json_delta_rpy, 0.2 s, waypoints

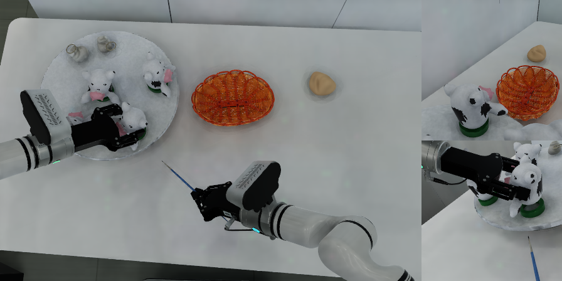R 280 23 105, 31 72 -62, 71 -61 -34, 3. L 421 160 136, 46 -70 -55, -85 -53 -3, 51. Camera 148 -3 925, 29 0 -96, 1 -100 0

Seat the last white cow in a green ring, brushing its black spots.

{"right": {"position": {"x": 2.7, "y": -4.8, "z": -2.7}, "rotation": {"roll": -0.5, "pitch": -0.2, "yaw": -0.7}, "grip": 0.00}, "left": {"position": {"x": 0.0, "y": 2.0, "z": -0.8}, "rotation": {"roll": 0.2, "pitch": -0.1, "yaw": 0.1}, "grip": 0.16}}
